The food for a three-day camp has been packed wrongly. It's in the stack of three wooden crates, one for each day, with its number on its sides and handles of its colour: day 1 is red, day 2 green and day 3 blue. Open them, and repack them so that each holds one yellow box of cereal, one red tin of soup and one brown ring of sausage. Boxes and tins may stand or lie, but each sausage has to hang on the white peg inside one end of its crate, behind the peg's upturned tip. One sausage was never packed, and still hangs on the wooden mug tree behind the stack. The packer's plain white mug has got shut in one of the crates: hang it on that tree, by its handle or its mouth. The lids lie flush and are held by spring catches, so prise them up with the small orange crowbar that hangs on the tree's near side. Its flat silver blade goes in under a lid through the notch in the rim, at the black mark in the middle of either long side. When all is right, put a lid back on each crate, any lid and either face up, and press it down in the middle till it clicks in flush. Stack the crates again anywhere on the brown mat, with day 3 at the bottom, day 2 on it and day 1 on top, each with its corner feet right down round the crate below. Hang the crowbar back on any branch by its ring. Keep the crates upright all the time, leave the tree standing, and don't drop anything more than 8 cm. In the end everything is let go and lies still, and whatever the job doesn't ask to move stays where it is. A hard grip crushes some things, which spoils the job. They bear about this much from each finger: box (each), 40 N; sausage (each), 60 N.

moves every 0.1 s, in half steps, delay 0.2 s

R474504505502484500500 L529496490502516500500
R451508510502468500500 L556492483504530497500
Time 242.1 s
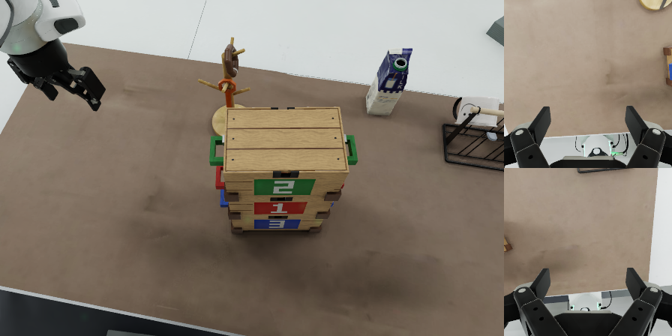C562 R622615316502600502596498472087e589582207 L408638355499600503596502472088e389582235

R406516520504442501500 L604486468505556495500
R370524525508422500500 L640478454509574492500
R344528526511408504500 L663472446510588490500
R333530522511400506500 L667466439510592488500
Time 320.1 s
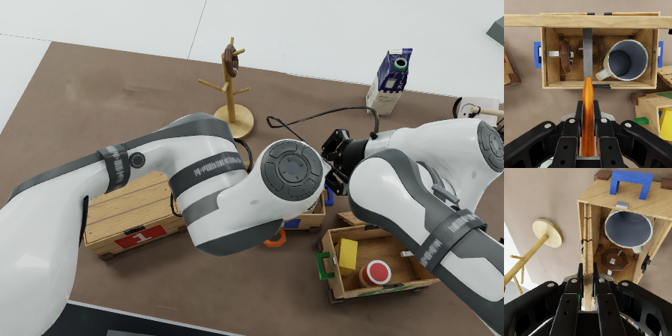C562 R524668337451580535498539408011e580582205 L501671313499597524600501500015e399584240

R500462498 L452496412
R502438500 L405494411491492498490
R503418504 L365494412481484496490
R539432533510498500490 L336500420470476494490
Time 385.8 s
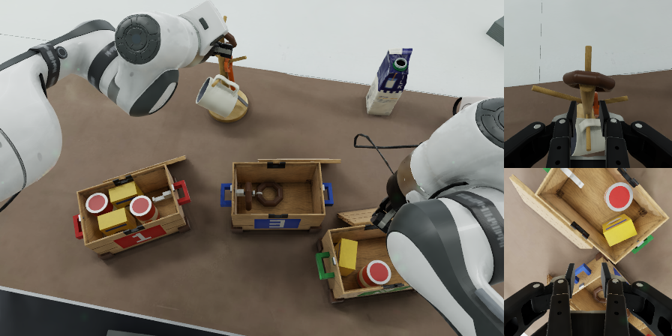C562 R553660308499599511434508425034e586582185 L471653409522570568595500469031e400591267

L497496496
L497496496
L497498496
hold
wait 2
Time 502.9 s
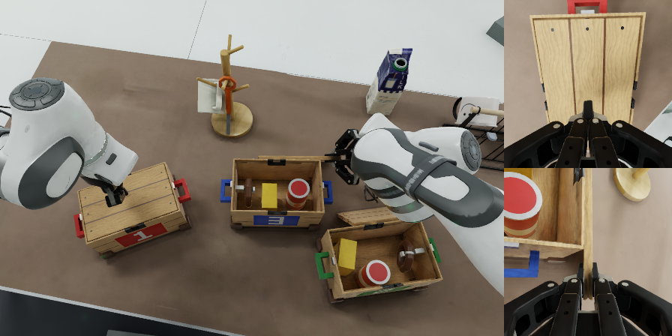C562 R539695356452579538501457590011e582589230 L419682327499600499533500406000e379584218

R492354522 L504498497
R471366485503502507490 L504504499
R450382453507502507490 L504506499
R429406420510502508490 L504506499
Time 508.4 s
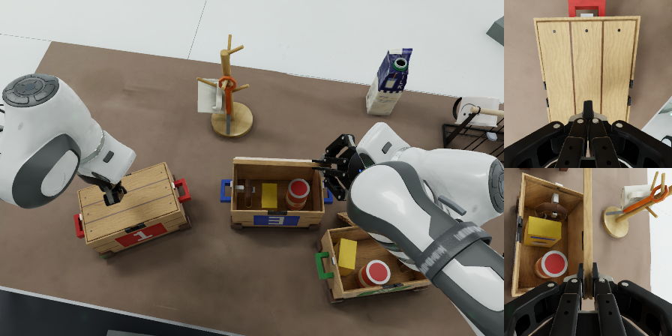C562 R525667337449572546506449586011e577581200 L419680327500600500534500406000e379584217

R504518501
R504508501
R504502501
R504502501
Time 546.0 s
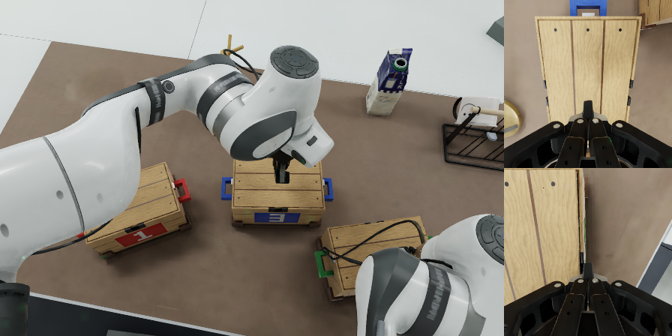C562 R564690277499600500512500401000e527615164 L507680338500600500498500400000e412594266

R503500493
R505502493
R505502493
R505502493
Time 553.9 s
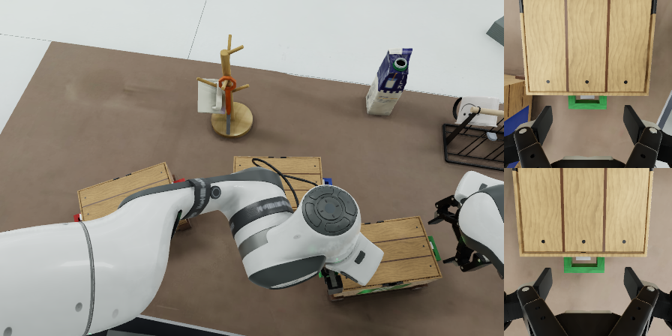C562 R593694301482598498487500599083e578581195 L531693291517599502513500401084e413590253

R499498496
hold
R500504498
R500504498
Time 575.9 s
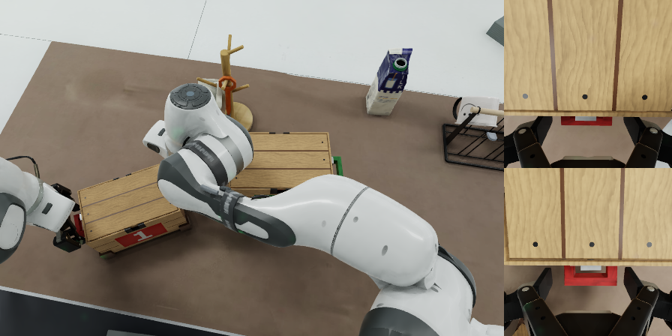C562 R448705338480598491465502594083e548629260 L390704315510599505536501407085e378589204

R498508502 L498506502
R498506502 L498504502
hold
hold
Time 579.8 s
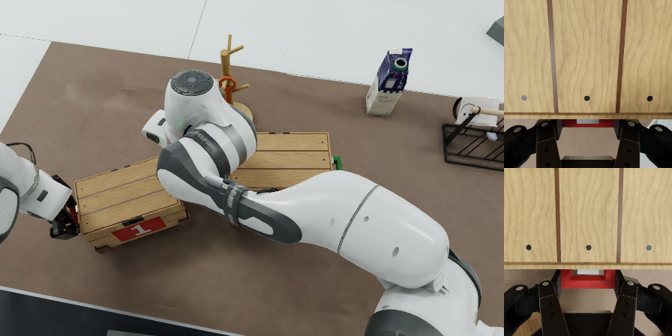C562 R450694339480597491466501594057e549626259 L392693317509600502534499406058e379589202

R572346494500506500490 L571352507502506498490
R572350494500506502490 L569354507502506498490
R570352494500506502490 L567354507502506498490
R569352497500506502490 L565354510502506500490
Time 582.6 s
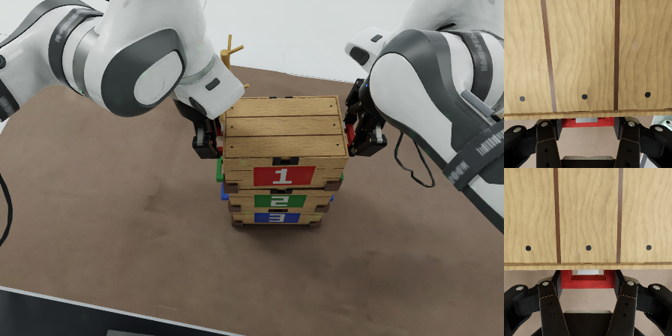C562 R537647339480598496499504600057e582586225 L474646337511599496498496400058e395583244

R503490493507504505490 L507496505506498501490
R502490491507504505490 L505496503506498501490
R500490490505504503490 L502496502
R498490488
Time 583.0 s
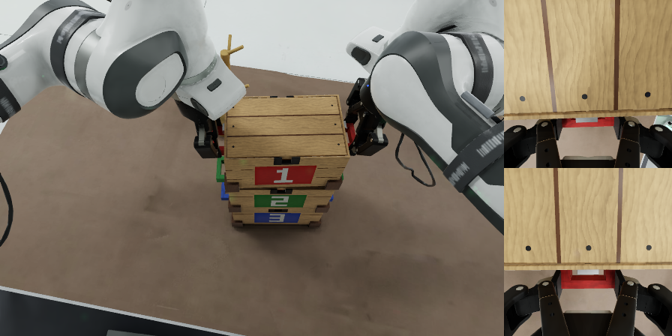C562 R537647339479598498499502600057e582586224 L475646338511599498498498400058e395583244

R494490491
R491492496 L494500503
R492496500 L495504505
R492498502 L495506505
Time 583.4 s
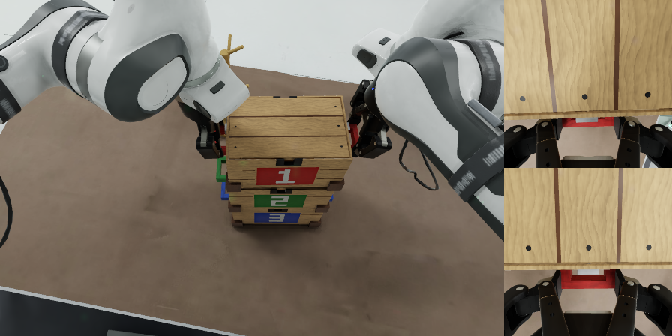C562 R538646338479598500500500600057e581585221 L476645337511599500497500400058e394583243

R494500501 L497506507
R496500501 L499504504
L499502504
L499500504
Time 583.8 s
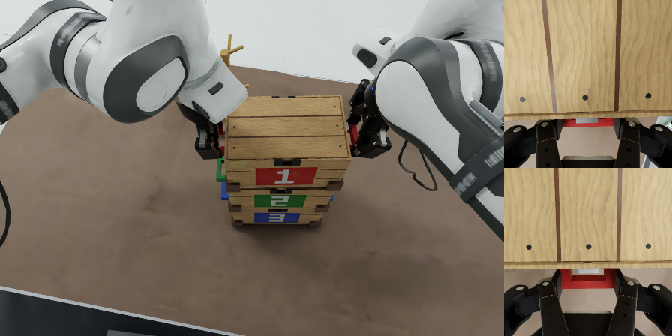C562 R538646338478598500501500600057e581585221 L475646337511599500497500400058e394583243

L499498506
L499498506
L501498506
L501498506
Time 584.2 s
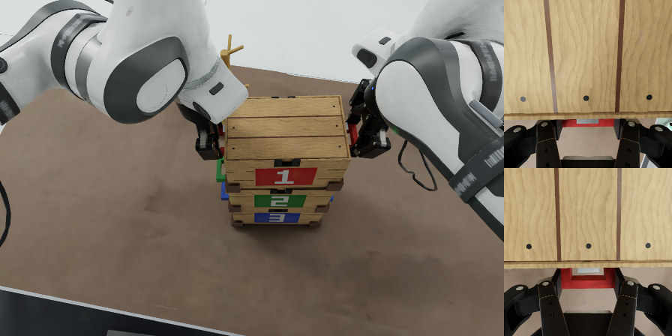C562 R538646338478598500500500600057e581585221 L475646337510599500499500400058e394583243

R500502502500502500490 L503500507502500500490
R500504502 L503500506
R500504502 L503502506
R500506500 L503504506
R500506500 L503504504
R502508500 L503506504
R502510500 L503508504
R502512500 L503508504
R502514500 L504510501
R502516498 L504512501
R502518498 L504514501
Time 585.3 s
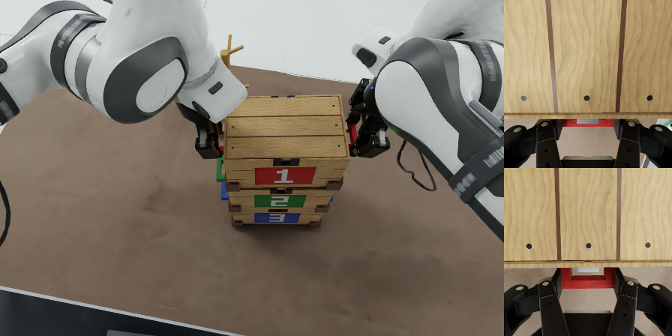C562 R537646338478597501501499600057e581585221 L475646338511599500500500400058e394583243

R502522498 L504516501
R502522498 L504516501
R502524498 L504518501
R502524498 L504518501
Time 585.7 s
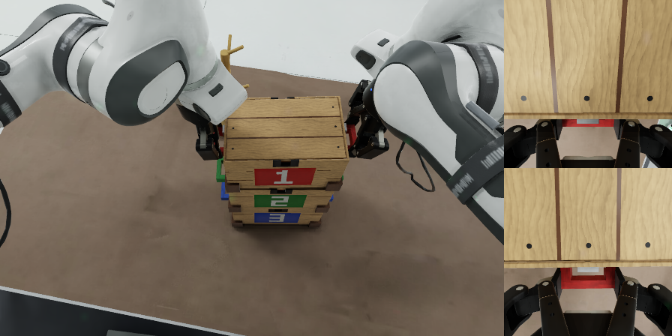C562 R537647338478597501501499600057e581585221 L475648338511599500500500400058e394583243

R502520500 L504514501
R502516500 L504508499
R502514498 L504508499
R502514498 L504508499
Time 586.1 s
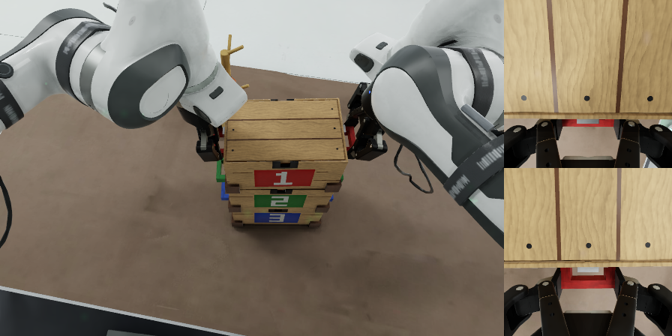C562 R537648338478597501501499600057e581585221 L475649338511599500500500400058e394583243

R502514498 L504508499
R502514498 L504508499
R502514498 L504508499
R502512498 L504508499
R502508498 L504508499
R500504498 L502508498
R500504498 L502508498
R500504498 L502508498
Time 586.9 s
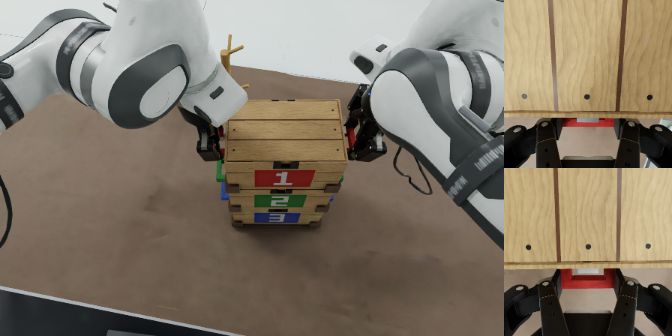C562 R538649338478597501502500600057e581585221 L475649338511599501500501400058e394583243

R500504498 L502508498
R500504498 L502508498
R500504498 L502508498
R500504498 L502508498
R500504498 L502508498
R500504498 L502508498
R500504498 L502508498
R500504498500498500527 L502508498500502502527
R500504498500498500527 L502508498500502502527
R500504498500498500527 L502508498500502502527
R504502499502498498518 L499508496500502502522
R511496502502498498505 L493506493497504505510
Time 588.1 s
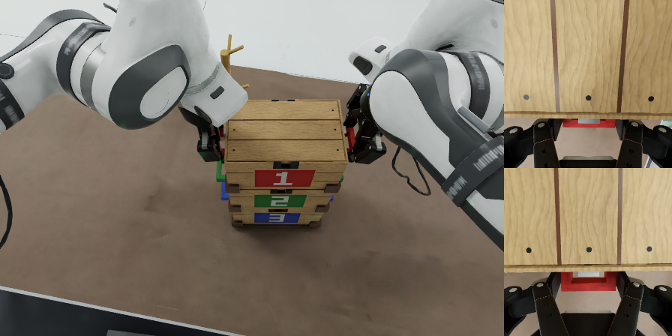C562 R537650338477597501502500600072e581585221 L476649339512599502501502400068e394583243

R511492502 L491500496
R511490502 L491498496
R511492502 L493496495
R511494502 L495496497
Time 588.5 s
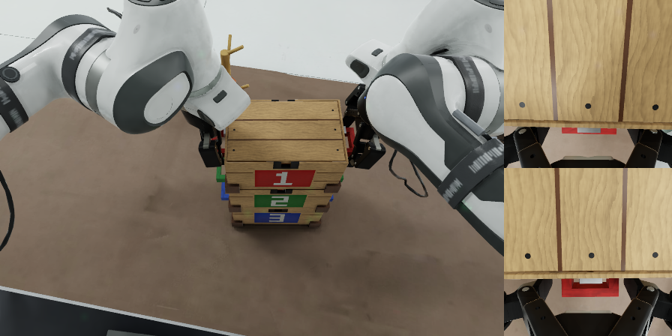C562 R536651338477597500502500600083e581585220 L476651339511599502500502400085e394583243

R511496502 L498494498
R511498502 L500494500
R506500501 L500494502
R504500501 L500496502
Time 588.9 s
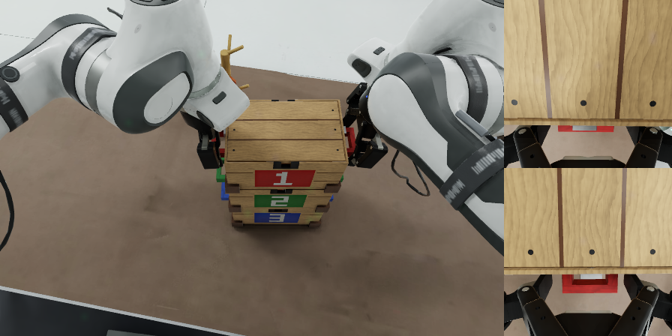C562 R537650338477597501501499600083e581585220 L475651338510600501500501400085e394583243

L502498502
R502472500 L502474502
R502444500 L502448502
R513414502 L493420503
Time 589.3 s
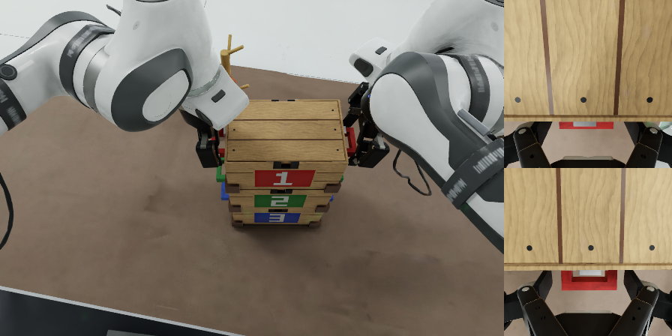C562 R537650338477597501501499600083e581585220 L475650338510600501499501400085e394583243

R525396503 L484402503
R558400505 L456402505
R584412504 L432408505
R589436505 L425428502
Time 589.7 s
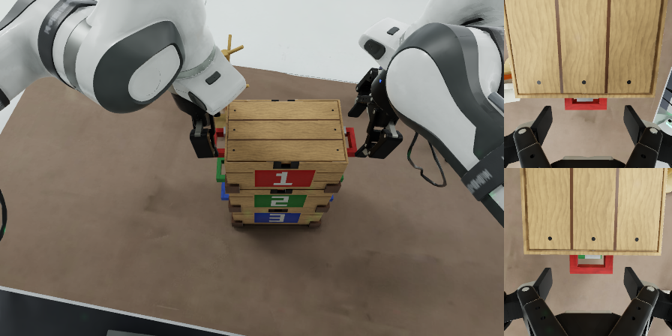C562 R540638337478598501500499600083e581585220 L474639338510600500499500400085e394583243

R578454505 L428444498
R545474503 L455466490
R517488503 L479482486
R498498502 L495494487
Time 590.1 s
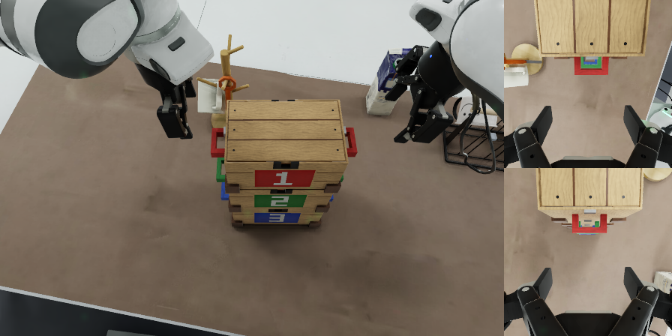C562 R553628337479598501501499600083e583585220 L463628340509600500499500400085e393583242

R492502502 L500498488
R493502503 L500500488
R493502503 L500500488
R493502503 L500502490
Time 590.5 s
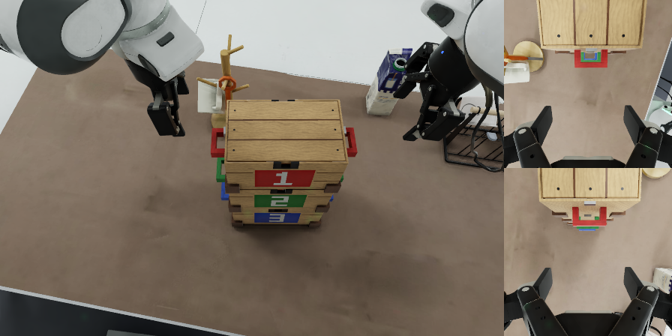C562 R555627337479598501501499600083e583585220 L462626339509600501499501400085e392583241

R493502503 L502504489
R493502503 L503504493
R493502503 L503504495
R493500503 L504502499
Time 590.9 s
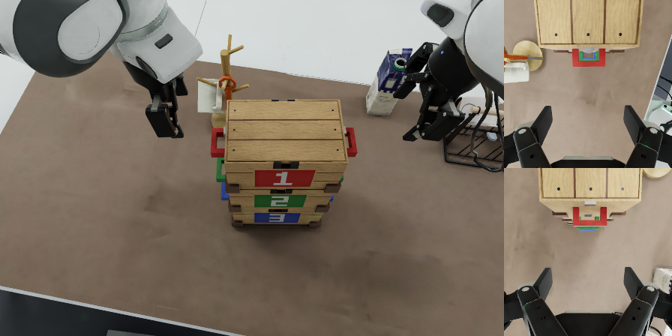C562 R555627337479598501501499600083e583585220 L461626338509600501499501400085e392583240

R494500503 L505500503
R496498503 L505500505
L505500505
L505500503
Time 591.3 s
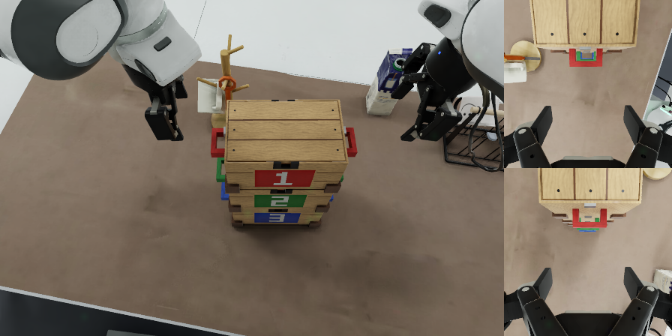C562 R554627337479598501501499600083e584585221 L461627337509600500499500400085e391583239

hold
hold
hold
hold
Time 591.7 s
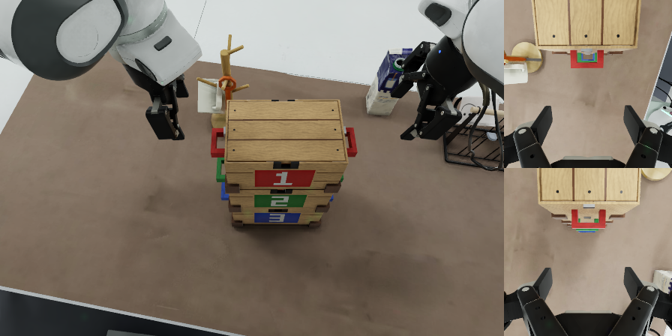C562 R554627338478598501501499600083e584585221 L462626338510599501499501400085e391583239

hold
hold
hold
hold
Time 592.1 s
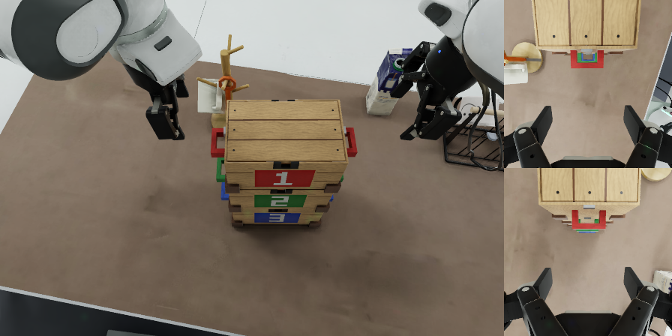C562 R554627338478598501500499600083e584585221 L462626338510599501499501400085e391583239

hold
hold
hold
hold
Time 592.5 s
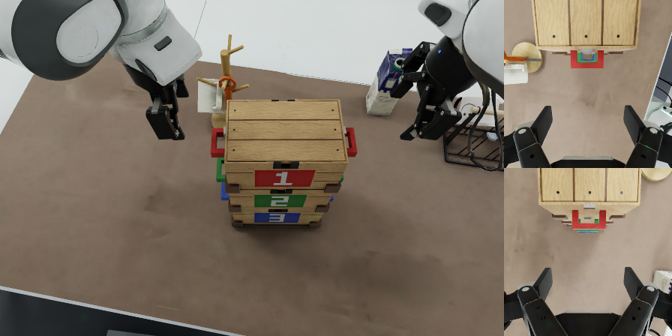C562 R554627338478598501500499600083e584585221 L462626338510599501499501400085e391583239

hold
hold
hold
hold
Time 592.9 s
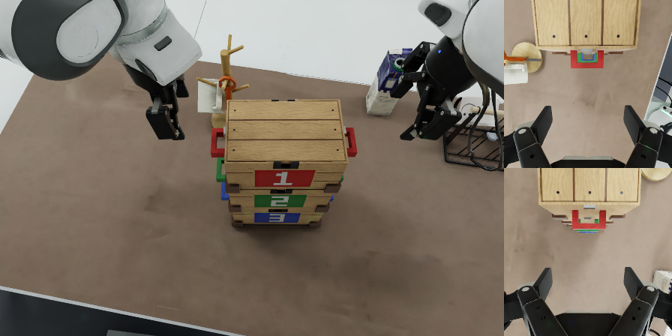C562 R554627338478598501500499600083e584585221 L462626338510599501499501400085e391583239

done
